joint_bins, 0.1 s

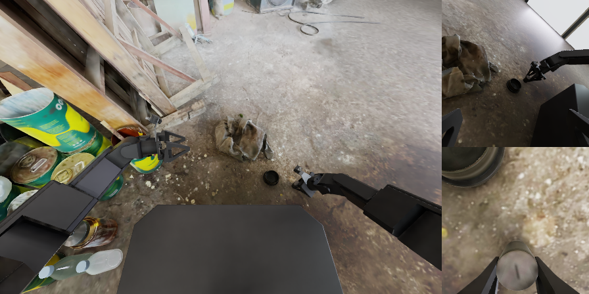R joints -17 37 50 -43 -22 30 13, 431 -365 34, 23 23 -95, 71 -70 0, 33. L joints 13 -36 -27 73 74 -53 -37, 499 159 323, 25 -93 -26, -75 -35 56, 99. Torso joints 315. Base. Camera 217 26 785, 50 0 -86, 0 -100 0

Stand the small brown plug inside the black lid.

132 135 124 113 123 127 137 0 128 128 128 128 128 128 128 255 128 128 128 128
